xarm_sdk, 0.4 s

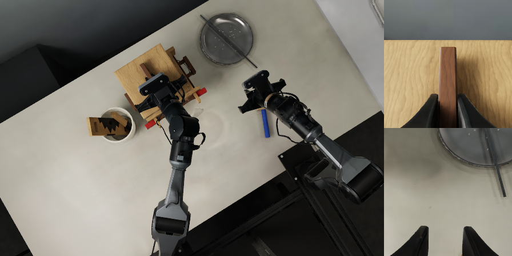R 348 -242 174, 52 3 -85, 4 -100 -1, 26. L 518 22 277, 83 4 -56, 4 -100 0, 14. Camera 247 52 1331, 8 -5 -100, -52 -86 0
right.set_servo_cartesian([348.0, -242.3, 174.4, -179.5, -31.7, 2.1])
right.set_gripper_position(224)
left.set_servo_cartesian([517.9, 22.4, 276.8, -179.7, -55.9, 2.1])
left.set_gripper_position(118)

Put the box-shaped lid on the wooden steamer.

right.set_servo_cartesian([348.2, -242.2, 174.6, -179.6, -31.8, 2.1])
right.set_gripper_position(230)
left.set_servo_cartesian([522.3, 7.3, 281.4, -179.3, -57.8, 1.7])
left.set_gripper_position(0)
